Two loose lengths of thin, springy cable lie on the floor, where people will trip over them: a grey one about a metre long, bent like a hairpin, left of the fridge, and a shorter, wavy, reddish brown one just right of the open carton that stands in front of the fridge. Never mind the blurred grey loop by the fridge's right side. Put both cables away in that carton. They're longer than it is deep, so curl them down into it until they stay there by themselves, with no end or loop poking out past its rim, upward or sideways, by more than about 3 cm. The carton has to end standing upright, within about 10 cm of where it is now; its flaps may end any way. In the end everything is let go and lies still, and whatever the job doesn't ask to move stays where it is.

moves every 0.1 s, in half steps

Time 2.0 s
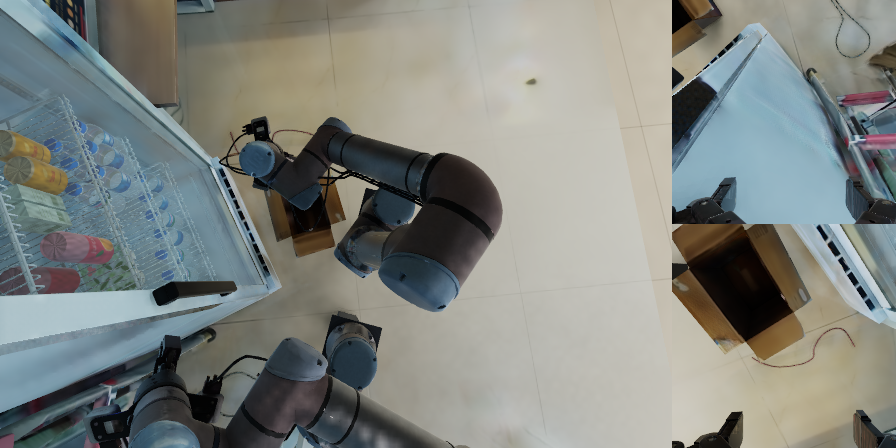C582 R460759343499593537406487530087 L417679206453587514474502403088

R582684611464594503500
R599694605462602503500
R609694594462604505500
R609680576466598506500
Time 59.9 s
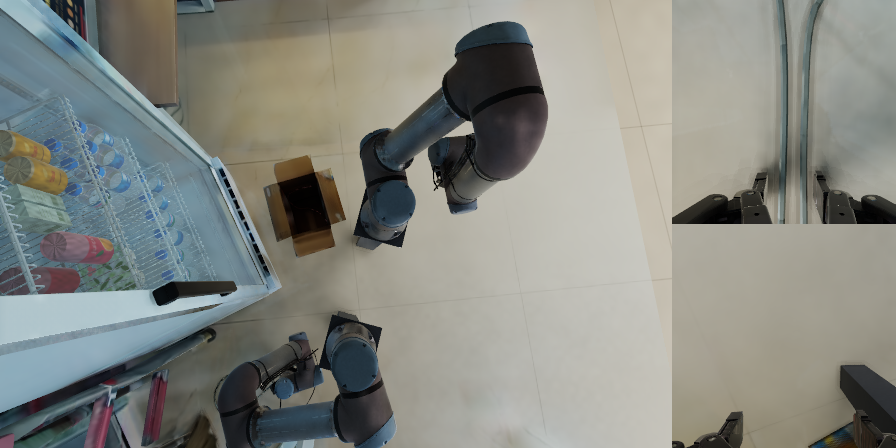C582 R598811342484599505471500404087 L450946141500600500448500585040

L498494498
L496494498
L496496498
L496496498
L496498498
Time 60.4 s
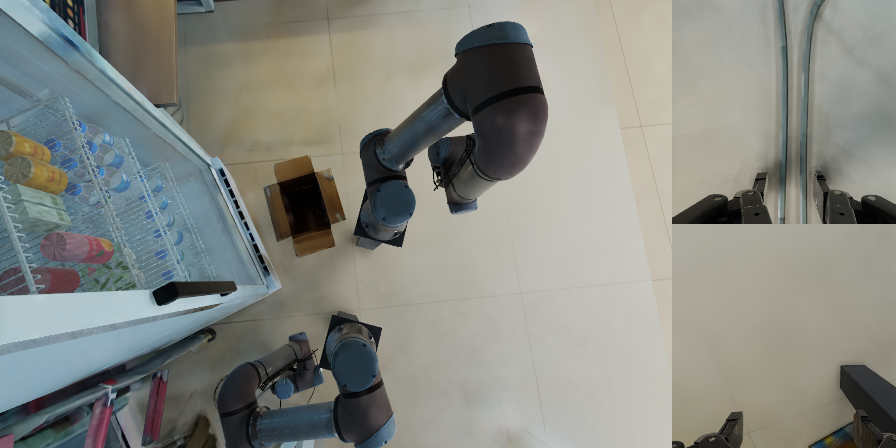C582 R598811342484599505471500404087 L450945141500600500448500585040

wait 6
L500500502
hold
hold
L502500502500500500477
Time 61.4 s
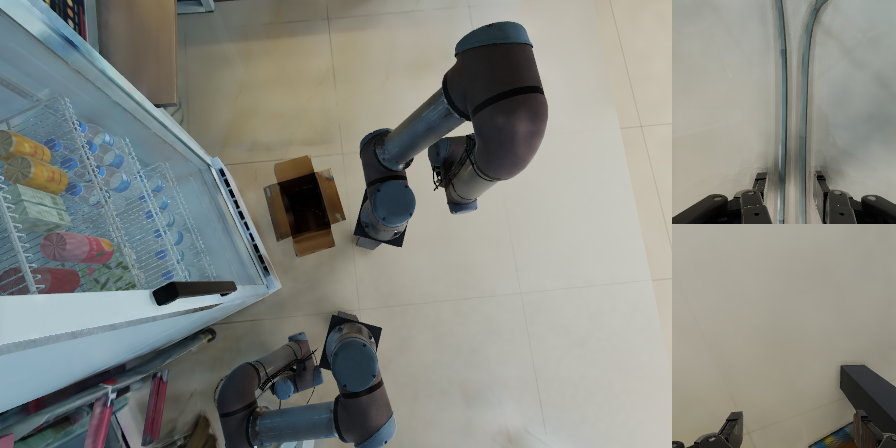C582 R598811342484599505471500404087 L450945141500600500448500585040

L502500502500500500477
L502500500500500500477
hold
L502500500500500500489
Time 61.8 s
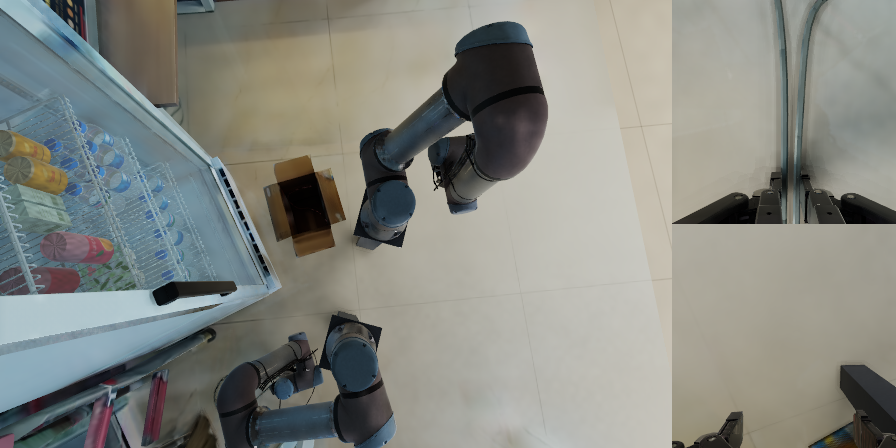C582 R598811342484599505471500404087 L450945141500600500448500585017

hold
hold
hold
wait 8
L500500500500500500483
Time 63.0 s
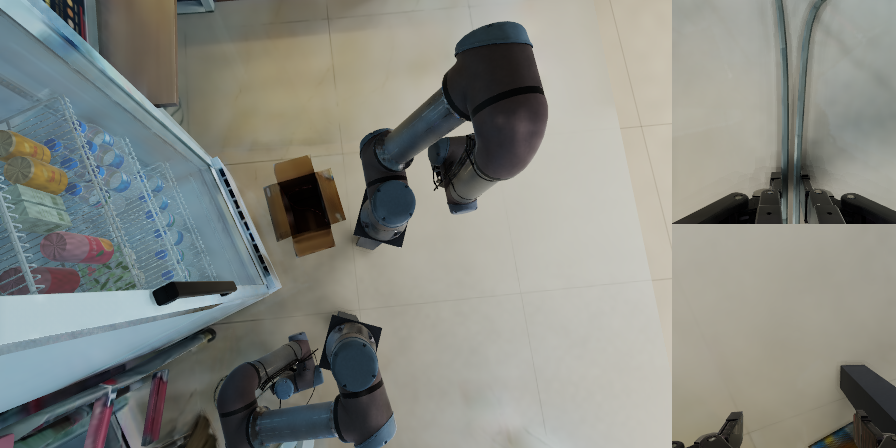C582 R598811342484599505471500404087 L450945141500600500448500585017

L500500500500500500483
L500500500500500500483
hold
L500500500500500500491
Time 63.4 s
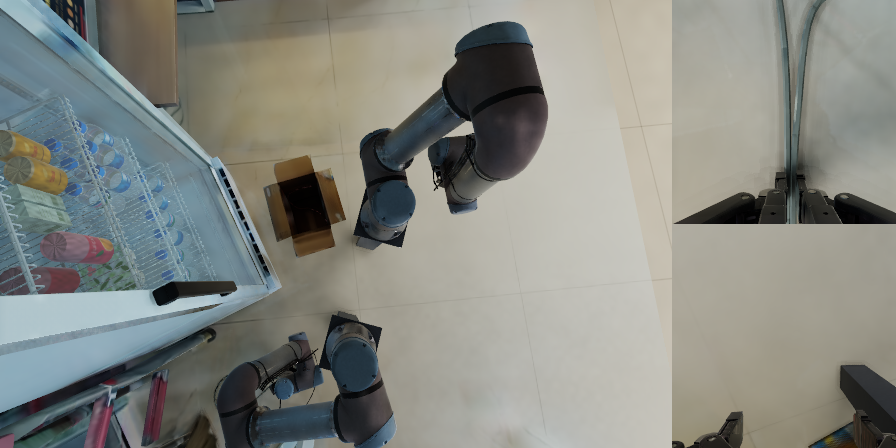C582 R598811342484599505471500404087 L450945141500600500448500585009

L500500500500500500491
L500500500500500500491
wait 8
L500472500
L500444500
L498398506500500498491
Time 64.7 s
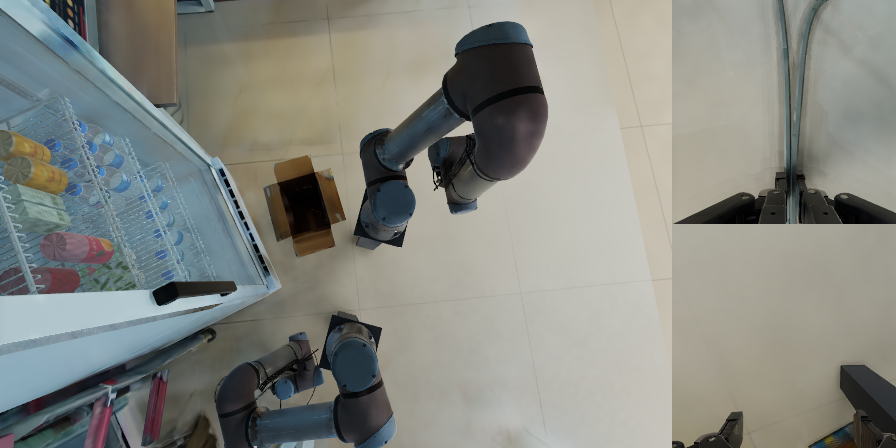C582 R598811342484599505471500404087 L451942141500600500448500585009

L492360510502500498491
L490334526504498492491
L489320542504496488491
L489358538504496490491
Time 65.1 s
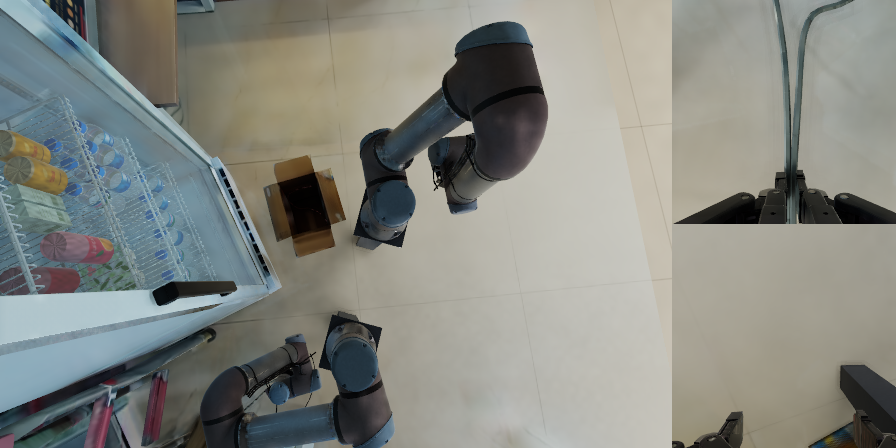C582 R598811342484599505471500404087 L450924144503600501447501585009

L491356546504496488491
L491352552506494486491
L491338562506492486491
L491324568506490484491
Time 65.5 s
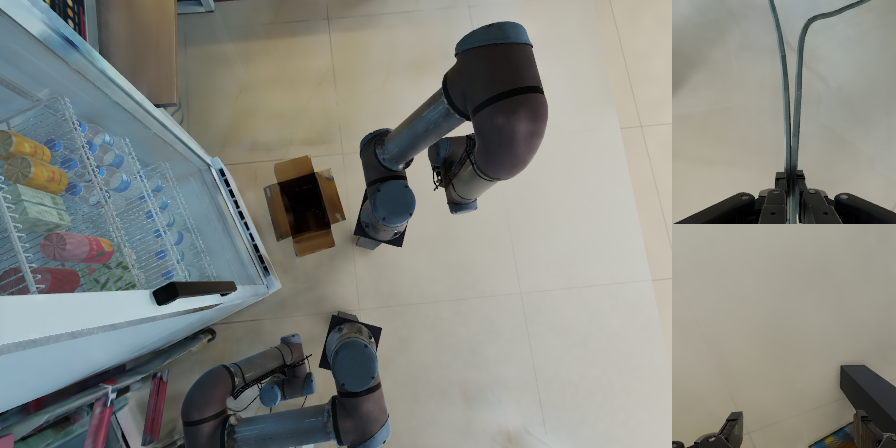C582 R598811342484599505471500404087 L449907150509600504445502584009

L493362554504492488491
L493358556504492488491
L493352558504490488491
L493338564504488486491
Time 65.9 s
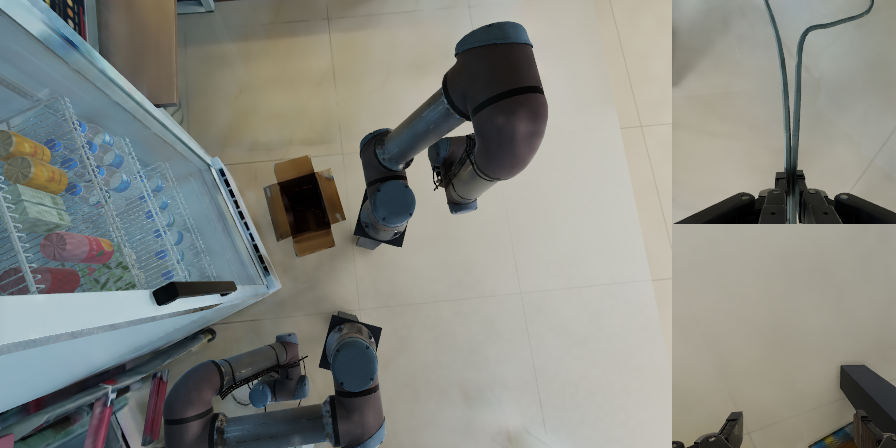C582 R598811342484599505471500404087 L448889157514599506442503582009

L495370552504490488491
L497362554504488488491
L499356556504486488491
L499338562504482488491
